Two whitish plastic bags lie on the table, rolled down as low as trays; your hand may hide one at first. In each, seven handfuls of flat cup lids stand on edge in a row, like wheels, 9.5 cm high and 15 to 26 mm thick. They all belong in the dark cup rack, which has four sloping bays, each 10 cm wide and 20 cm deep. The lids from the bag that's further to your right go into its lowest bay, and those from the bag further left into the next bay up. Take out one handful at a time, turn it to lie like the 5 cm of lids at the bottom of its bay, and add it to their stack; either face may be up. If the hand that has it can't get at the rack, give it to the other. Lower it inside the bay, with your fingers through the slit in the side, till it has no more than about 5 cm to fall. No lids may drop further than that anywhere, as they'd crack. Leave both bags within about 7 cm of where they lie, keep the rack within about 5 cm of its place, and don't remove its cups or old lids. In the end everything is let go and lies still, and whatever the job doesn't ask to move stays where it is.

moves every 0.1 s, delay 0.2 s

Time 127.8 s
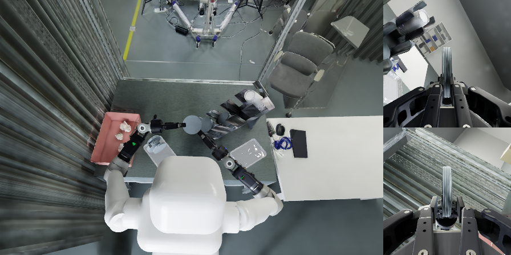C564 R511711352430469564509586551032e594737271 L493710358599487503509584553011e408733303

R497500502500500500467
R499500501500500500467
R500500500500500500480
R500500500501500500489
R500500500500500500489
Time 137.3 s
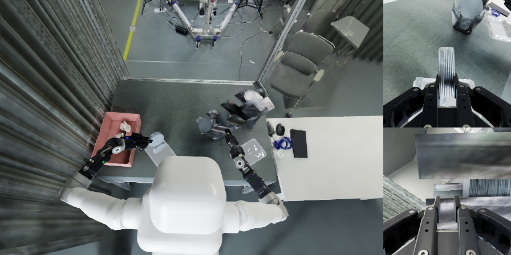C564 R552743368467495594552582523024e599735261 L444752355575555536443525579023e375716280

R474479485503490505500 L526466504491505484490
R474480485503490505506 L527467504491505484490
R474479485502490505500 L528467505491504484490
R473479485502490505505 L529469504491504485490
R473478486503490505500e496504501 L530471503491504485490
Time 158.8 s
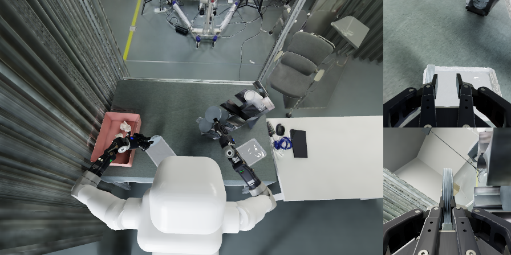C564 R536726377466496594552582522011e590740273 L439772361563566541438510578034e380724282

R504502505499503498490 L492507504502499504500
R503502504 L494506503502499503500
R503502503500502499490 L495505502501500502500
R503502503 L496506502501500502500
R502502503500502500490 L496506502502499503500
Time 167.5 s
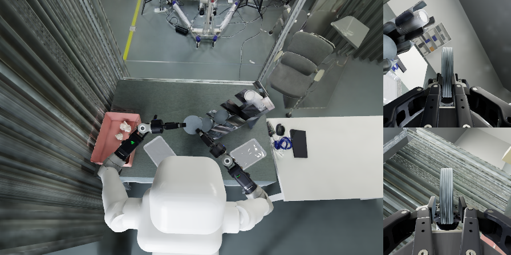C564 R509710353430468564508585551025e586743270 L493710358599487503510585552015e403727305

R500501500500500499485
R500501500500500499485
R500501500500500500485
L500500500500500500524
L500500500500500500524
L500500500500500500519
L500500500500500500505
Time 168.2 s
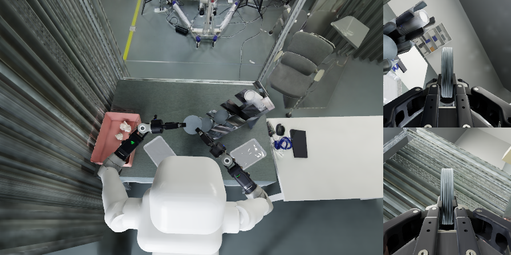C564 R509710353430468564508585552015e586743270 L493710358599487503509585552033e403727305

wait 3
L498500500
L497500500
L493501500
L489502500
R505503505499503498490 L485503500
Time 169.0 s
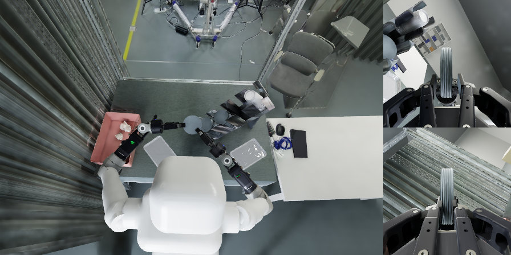C564 R509710353430468564508585552015e586743270 L492710358599487503510585552037e402727304

R510506509498506497490 L483503500
R518509516497509495490 L482502501
R524512520497512493490 L481501501
R517508514498508495490 L487500501
R516509514498508495490 L487497501500500501513
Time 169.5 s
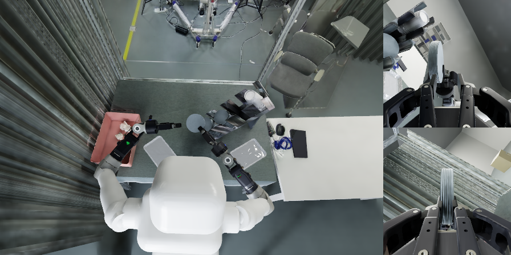C564 R516714359437476574520586546015e587742269 L485711357599486503510585552037e399726302

R523512520497512493490 L483493500500500500513
R517508515498509495490 L486494501500499500508
R516508515498508495490 L487494501501499501513
R522512521497511493490 L484492500500500501512
R517507515498509495490 L487493501500500500508
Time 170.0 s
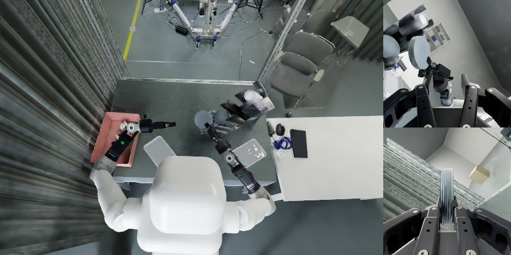C564 R524719366447485584535586537015e589741270 L479708358599487503510585552053e395724301

R515506514498508496490 L491494501501500500509
R517508516498509495490 L492495500501499500508
R517508516498509495490 L491495501500499501505
R509503509499505498490 L495497501
R506502507499504499490 L497498501e501502499
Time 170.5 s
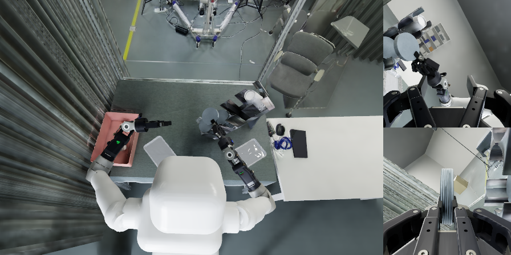C564 R533724374461494592549583526015e589741272 L474705357599486503510585552067e392723300

R508503508499504498490 L497498501e501503499
R508503508499504498490
R507502507499504498490e495503502
R505501506500503498490 L499500500
R504502505500502499490
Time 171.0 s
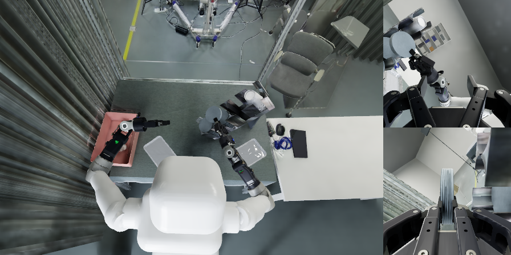C564 R536726378468497595554582521015e588741273 L473704358599487503510585552067e392723300

R505502505499503499490 L498500500
R504501505499503499490
R503501505500502499490
R502500503
hold
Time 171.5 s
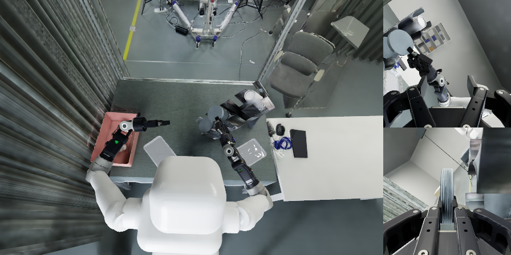C564 R539728380472499596556581517015e587742274 L473704358599487503510585552067e392723300

hold
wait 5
R504505501
R508511501
R514519502
R518522503
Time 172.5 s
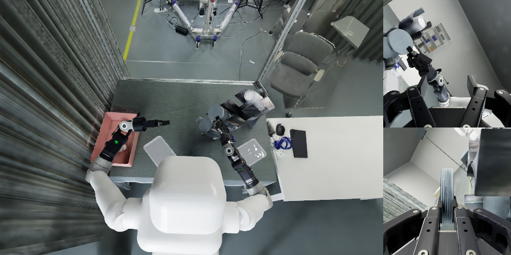C564 R540729381471498596556581518015e587742274 L472704358599487503509585552067e392723300

R514517503
R509510501
R504504500500500500514
R503502500499500500514
R502501500499500500510
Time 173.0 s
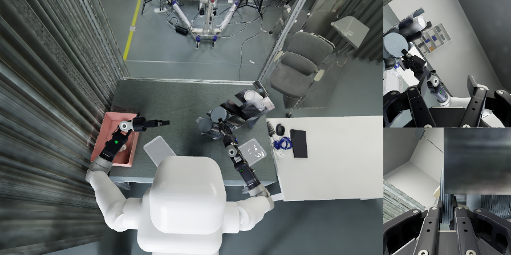C564 R544735382472498596556581518017e588742272 L472704358599487503509585552067e392723300

R502501500
hold
hold
hold
R503500493
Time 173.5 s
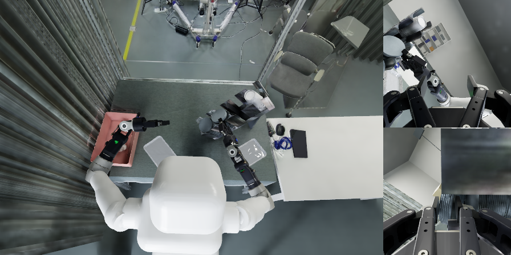C564 R545736382472499596556581517027e589741270 L472704358599487503509585552067e392723300

R505500486
R509501476
R511501468
R507503479
R506497483500500499525
R507488480501500500525
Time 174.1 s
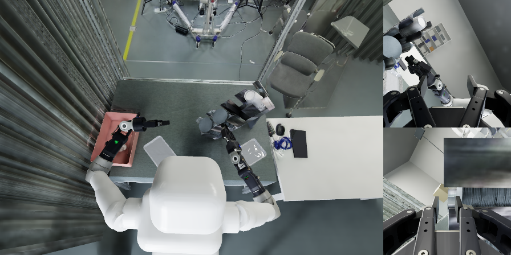C564 R548736371471500596556581517027e593739261 L472704358599487503509585552067e392723300

R507490480500500500516e508495481
R505493484e505497484
R504495488
R505491486499500500518
R507486481499501500518
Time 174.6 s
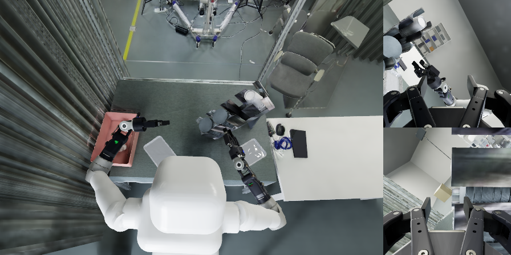C564 R551730362471498596556581518051e597737254 L472704358599487503509585552067e392723300

R504491487500501499511
R501499496
hold
hold
hold
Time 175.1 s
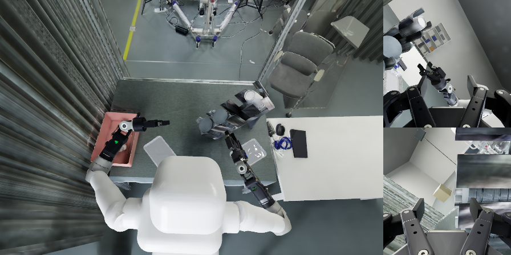C564 R552727358472499596556581517069e599734250 L472704358599487503509585552067e392723300

hold
hold
hold
hold
hold
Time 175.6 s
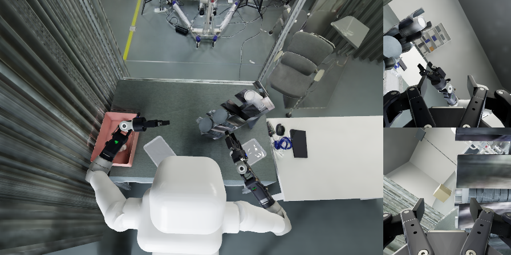C564 R552727358472499596557581517069e599734250 L472704358599487503509585552067e392723300

hold
hold
hold
hold
hold
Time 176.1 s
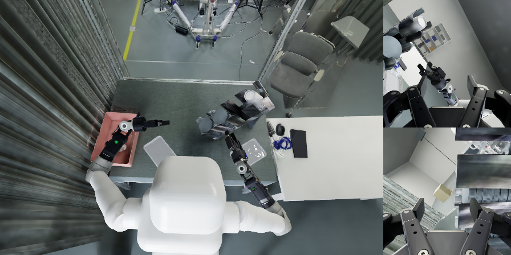C564 R552727358472499596557581517069e599734250 L472704358599487503509585552067e392723300

done
